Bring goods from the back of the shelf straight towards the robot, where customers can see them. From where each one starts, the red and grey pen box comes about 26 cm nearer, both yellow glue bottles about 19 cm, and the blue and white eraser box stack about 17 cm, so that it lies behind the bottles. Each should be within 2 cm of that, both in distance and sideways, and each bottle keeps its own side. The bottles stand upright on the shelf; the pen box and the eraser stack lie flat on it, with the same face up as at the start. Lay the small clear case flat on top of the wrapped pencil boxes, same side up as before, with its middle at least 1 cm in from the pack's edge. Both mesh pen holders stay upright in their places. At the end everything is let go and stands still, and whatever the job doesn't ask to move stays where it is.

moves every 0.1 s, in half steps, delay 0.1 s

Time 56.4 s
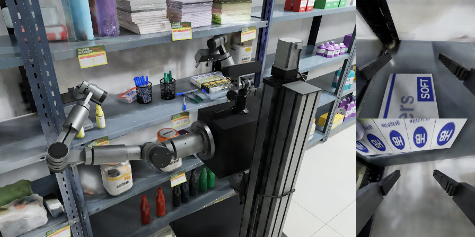C529 R531636660472569566408500460064e575642583 L369643539451557566580500559092e401631426 E500519

L500496504501500503500e501496503
L496482520503502511500e502486505
L494464540507506522500e502476508
L501446557509512530500e506466510
L512436570510518537500e508456511
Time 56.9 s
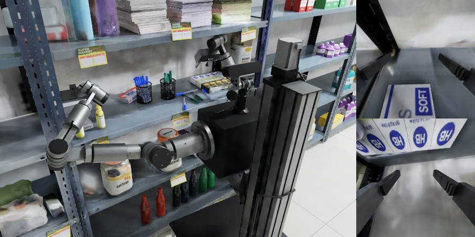C529 R531636660472569566408500460064e575642583 L368638545447549570582507557092e402627427 E500519

L531434578509524543500e512448511
L554440581506530544500e515444510
L577454577503538545500e520442509
L594480566497542544500e524442502
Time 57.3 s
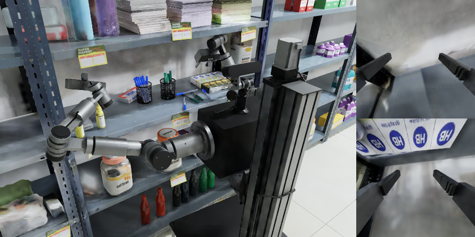C529 R531636660472569566408500460064e575642583 L377625562451528582586532540092e405616429 E500519

L604502551491544538500e527444501
L608532535485544533500e528448499
L601550515483540527500e527454496
L589558500482536522500e526460494
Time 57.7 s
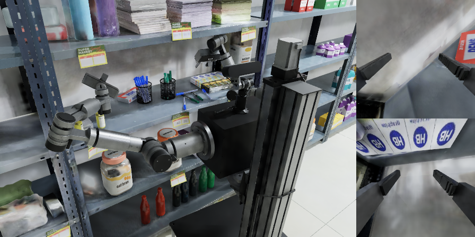C529 R531636660472569566408500460064e575642583 L400629572474525593582556508092e410605429 E500519

L572558488481530515500e523468494
L551548484485522510500e517478493
L529528488492512507500e511488497
L509508496496504503500e504496500
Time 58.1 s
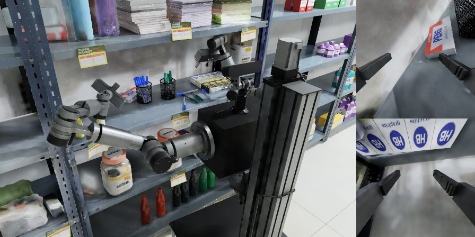C529 R531636660472569566408500460064e575642583 L414640570489534593575564485092e414598428 E500519

hold
hold
hold
hold
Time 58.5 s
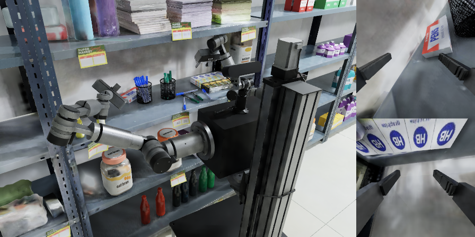C529 R531636660472569566408500460064e575642583 L415641570490535593575564484092e415598428 E500519

L501500503e499500502
L500496509501502498500e499498506
L500492516501506494500e501496512
L501488523499508493500e501492519
L503488529498510490500e502490526
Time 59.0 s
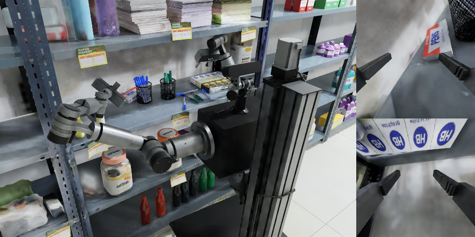C529 R531636660472569566408500460064e575642583 L415639572494535594576562482092e415597430 E500519

L508490532495512488500e501492532
L510492532491512486500e503488538
L509496530490512485500e501492541
L515504526485514485500e500494543
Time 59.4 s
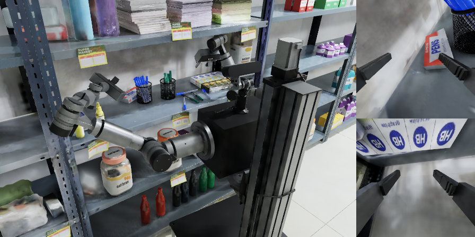C529 R531636660472569566408500460064e575642583 L416636579506539592580553473092e415595437 E500519

L518510521482514483500e500496547
L518516514477512483500e500498550
L518520509474508484500e500502550
L516524504472506485500e500504552
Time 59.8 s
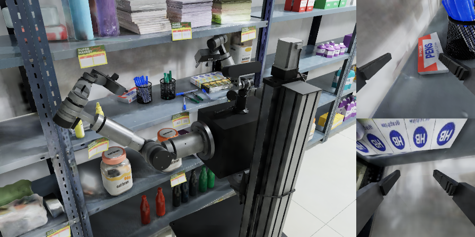C529 R531636660472569566408500460064e575642583 L420638583519551584583537459092e415594447 E500519

L515526497470504484500e500506552
L514526491469502486500e500508547
L511526488471500487500e501510546
L507524488474498489500e499510540
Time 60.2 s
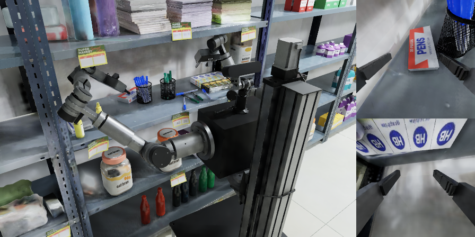C529 R531636660472569566408500460064e575642583 L422643582527566570586517451092e415595457 E500519

L507522488476498490500e499512536
L505516487480498491500e500510530
L505512491485498494500e500508521
L503506495493498496500e500504509
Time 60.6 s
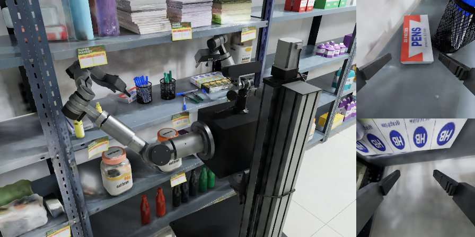C529 R531636660472569566408500460064e575642583 L423647579531575559587502452092e415597464 E500519

Le499502502
hold
L504498502
L504498502
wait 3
L507508508496500503500
L511514517493498505500
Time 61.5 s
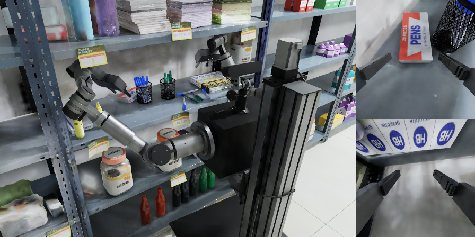C529 R530636660472569566408500460064e575642583 L423648579531576557588501452092e416598466 E500519

L510514515494498503500
L508516511
L507518513
L507516513
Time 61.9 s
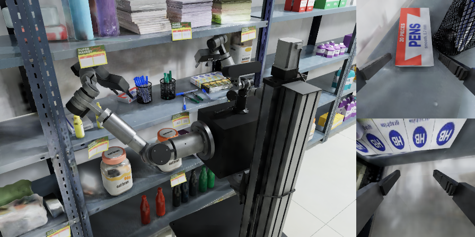C529 R530636660471569566408500460064e575642583 L425651581529578555588501453092e418597470 E500519

L506514510
L504514509
L504512509
L505510507
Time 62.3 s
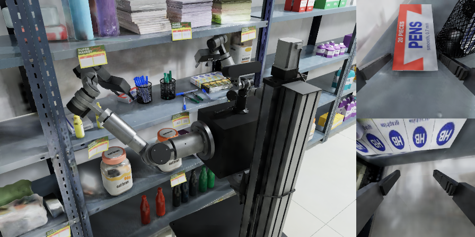C529 R530636660471569566408500460064e575642583 L426654584529578555588501453092e418598471 E500519

L503510506
L502510505
L503506504
L501502503500500500474
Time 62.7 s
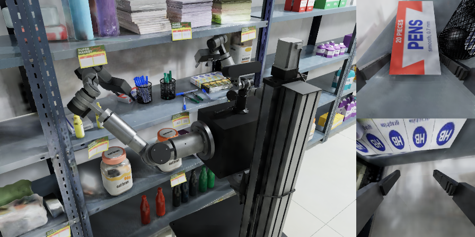C529 R530636660471569566408500460064e575642583 L427656585529578555588501453092e418598473 E500519

L502500501500500500474
L500500500498500499484
L500500500500500500491
L500502500500500500491
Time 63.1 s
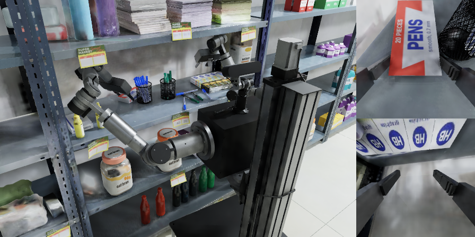C529 R530636660471569566408500460064e575642583 L427656585529579555588500453076e418598473 E500519

L500500500500500500491
L492484494
L483468489
L489480494
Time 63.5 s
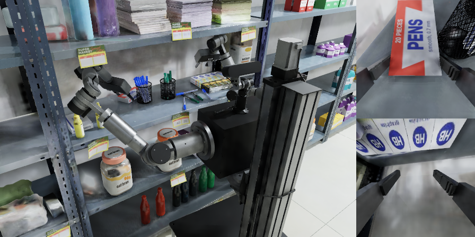C529 R530636660471569566408500460064e575642583 L426655584529579554588500453076e418598473 E500519

L498496499
hold
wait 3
L490496481497498501490e497496485
L469488436497490501490e486490438
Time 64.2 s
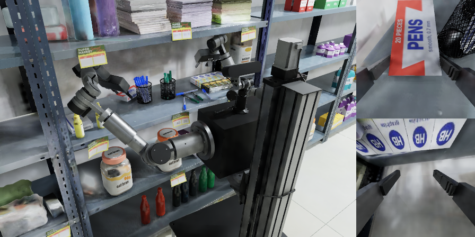C529 R530636660471569566408500460064e575642583 L425653583529579554588500453076e418598470 E500519

L457482389497484501490e474490384
L467482367498484499490e471504358
L486488373503488499490e473524359
L505494401506494501490e479536382
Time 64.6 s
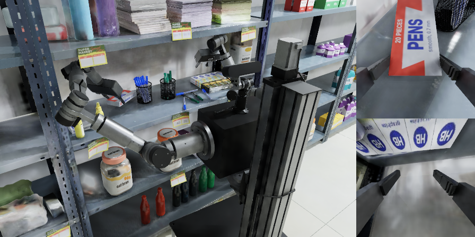C529 R531636660472569566408500460064e575642583 L418651559523581555593499463076e413597450 E500519

L510494444506498501490e488530430
L504496480e495514475
hold
hold
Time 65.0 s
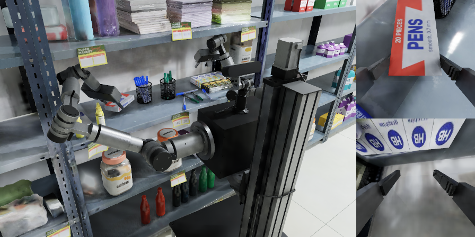C529 R530636660471569566408500460064e575642583 L419651548521579557593500464076e411602435 E500519

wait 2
L537498481500518500490e493512496
L597496441500552500490e481536490
L600496431500556500490e480540491
L544498465500524500490e490520497
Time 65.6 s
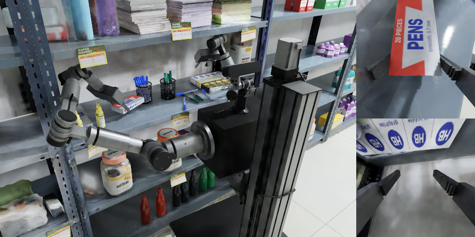C529 R530636660471569566408500460064e575642583 L431649541534579551583501444076e409606433 E500519

L506500492
hold
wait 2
L554500504500520500490e504488522
L657506500500558500490e510470562
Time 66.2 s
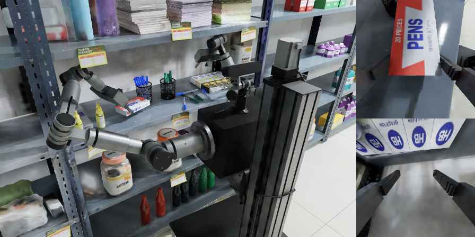C529 R530636660471569566408500460064e575642583 L437649538538579548577501436076e408607434 E500519

L673512491498564499490e512470570
L583510490496530498490e505488537
L515504497
hold
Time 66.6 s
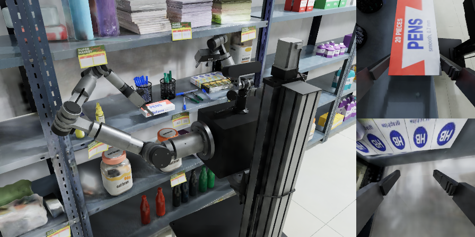C529 R531636660472569566408500460064e575642583 L462651537552579532553500415076e409603444 E500519

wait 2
L500512500
L498524499
L498526499500498500490
L499524502
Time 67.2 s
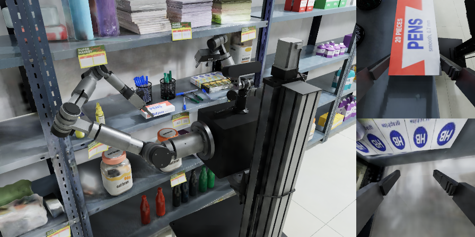C529 R531636660472569566408500460064e575642583 L462653537551579533554500416076e409605444 E500519

L499522502
L500512500500500500517
L500502500500500500517
L500500500500500500510
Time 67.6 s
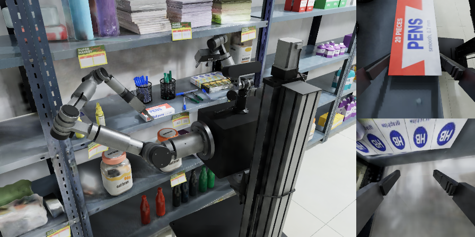C529 R531636660472569566408500460064e575642583 L461657537551579533554500416087e408606443 E500519

hold
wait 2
L495462497
L491422495
L496450498
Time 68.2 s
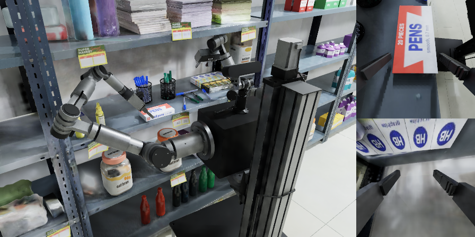C529 R531636660472569566408500460064e575642583 L461651537552579533554500416092e408605443 E500519

L501488498
hold
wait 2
L522504493505500491500e484528487
L568500475518502471500e455590458
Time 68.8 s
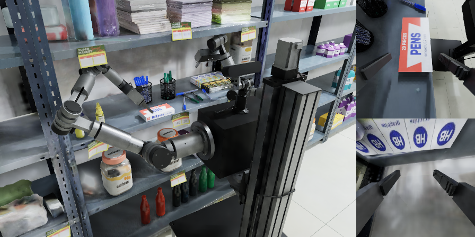C529 R531636660472569566408500460064e575642583 L462647537553578534554500416092e409605442 E500519

L592488456527500458500e446634435
L569484460522498467500e467612444
L525492484509498487500e490548476
hold
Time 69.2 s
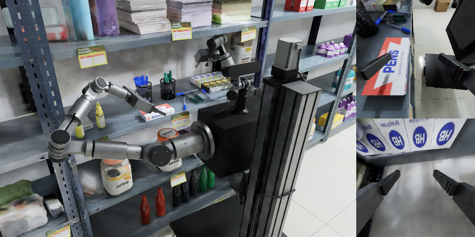C529 R530636660471569566408500460064e575642583 L476645529568559544554500416092e401624433 E500519

hold
hold
hold
hold
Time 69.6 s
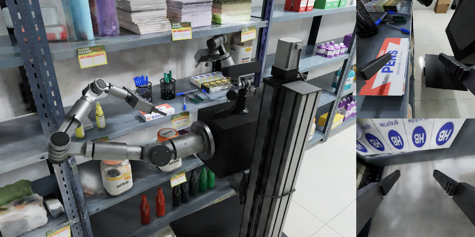C529 R530636660471569566408500460064e575642583 L476645529568558544555500416092e401625432 E500519

hold
hold
hold
hold
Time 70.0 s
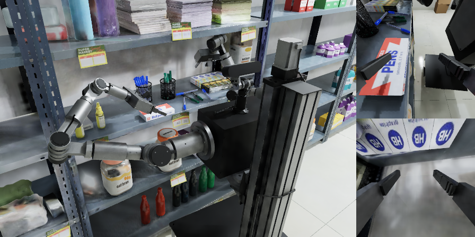C529 R530636660471569566408500460064e575642583 L476645529568558545555500416092e401625432 E500519

hold
hold
hold
hold
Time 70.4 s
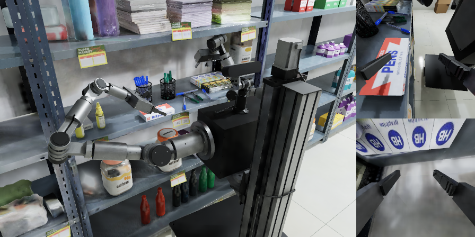C529 R530636660471569566408500460064e575642583 L476645529568558545555500416092e401625432 E500519

done
